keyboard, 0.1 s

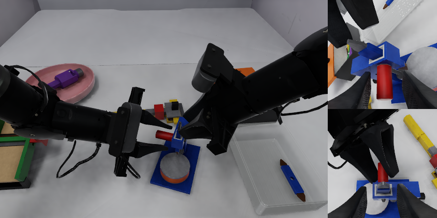R 46 288 276, -67 71 20, 28 -1 96, 33. L -1 338 290, 87 46 20, -20 70 -69, 35. Camera 427, 0 67 74, 100 0 0

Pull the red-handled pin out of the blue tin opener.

L> r1 w1 x35
